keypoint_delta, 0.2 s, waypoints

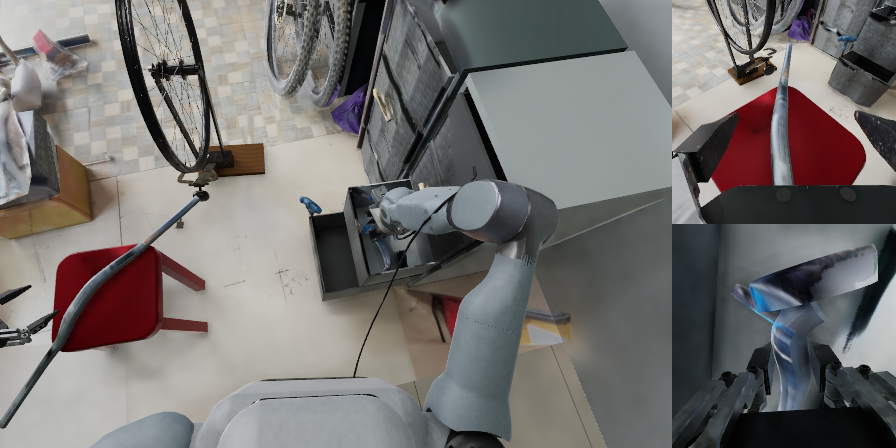R 209 1065 329, -1 100 1, 89 0 45, 32. L -603 809 97, 53 49 70, 83 -13 -54, 101. Camera 1300, 6 94 34, 100 -6 0

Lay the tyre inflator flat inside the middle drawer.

R500506501483501492517501509 L500500500504499498497501502
